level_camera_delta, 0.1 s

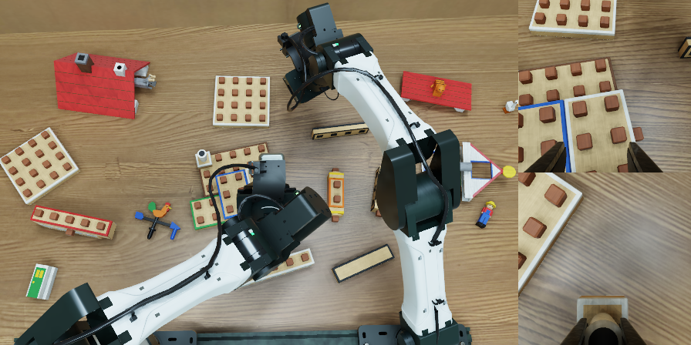R 94 814 488, -18 93 33, 85 -2 53, 17. L 14 766 251, -3 66 75, 100 0 4, 32. Camera 906, 0 94 34, 100 0 0

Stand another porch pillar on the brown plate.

R467440473506454503483 L500500500500500500501
